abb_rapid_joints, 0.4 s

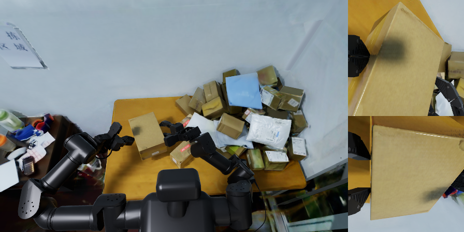R joints -34 -25 42 -124 39 33 72, 487 60 215, 46 60 -66, 70 22 68, 52. L joints -43 89 -31 -130 84 57 -12, 423 239 222, 43 -44 -79, -74 -67 -3, 0. Camera -96 7 1278, 54 -2 -84, -5 -100 -1
T_ROB_R: MoveAbsJ [-33.6,-25.4,42.3,-123.8,39.0,32.6,71.6], vmax, fine, tool0;
T_ROB_R: g_MoveTo 51.7;
T_ROB_L: MoveAbsJ [-43.4,89.3,-31.0,-129.7,83.7,57.1,-12.4], vmax, fine, tool0;
T_ROB_L: g_MoveTo 0.0;

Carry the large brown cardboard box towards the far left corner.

T_ROB_R: MoveAbsJ [-38.6,-19.6,44.4,-111.4,37.0,26.9,67.5], vmax, fine, tool0;
T_ROB_R: g_MoveTo 49.9;
T_ROB_L: MoveAbsJ [-42.9,84.6,-31.9,-122.3,76.4,56.0,-17.0], vmax, fine, tool0;
